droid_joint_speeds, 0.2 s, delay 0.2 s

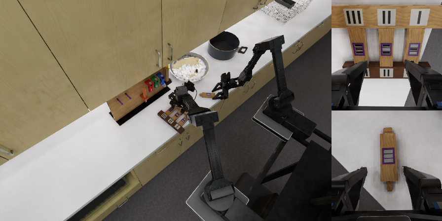R joints -19 44 42 -62 -41 9, 367 -294 32, 54 42 -73, 59 -81 -3, 63. L joints -34 55 -28 1 62 57, 454 -3 76, 0 1 -100, -100 3 0, 63. Camera 85 525 1132, 35 -39 -86, -75 -67 0

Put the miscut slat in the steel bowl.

[0.07, 0.09, -0.10, 0.09, -0.02, -0.03, 0.02, 0.00, 0.00, 0.00, 0.00, 0.00, 0.00, 0.02]
